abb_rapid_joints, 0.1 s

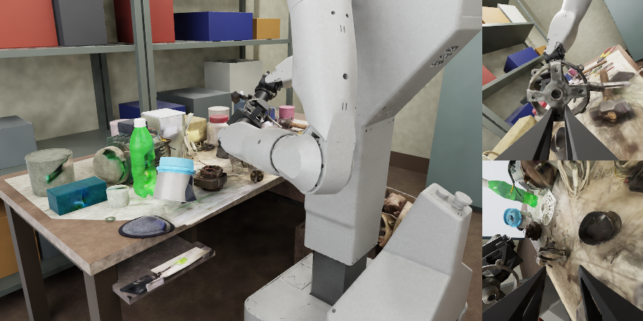R joints -54 -55 89 94 -95 -41 23, 476 -97 127, -11 79 -60, 44 -50 -74, 45. L joints -22 18 -18 -109 -23 -35 26, 372 -16 176, 45 -89 10, -67 -40 -63, 15. Camera -489 942 463, 65 -69 -32, -73 -69 0
T_ROB_R: MoveAbsJ [-53.8,-54.8,89.1,94.4,-95.3,-41.0,22.6], vmax, fine, tool0;
T_ROB_R: g_MoveTo 45.3;
T_ROB_L: MoveAbsJ [-22.4,18.4,-18.3,-108.7,-23.0,-34.9,25.7], vmax, fine, tool0;
T_ROB_L: g_MoveTo 14.8;

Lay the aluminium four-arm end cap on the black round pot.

T_ROB_R: MoveAbsJ [-51.8,-57.3,89.0,94.4,-97.6,-40.2,31.3], vmax, fine, tool0;
T_ROB_R: g_MoveTo 45.9;
T_ROB_L: g_MoveTo 0.0;
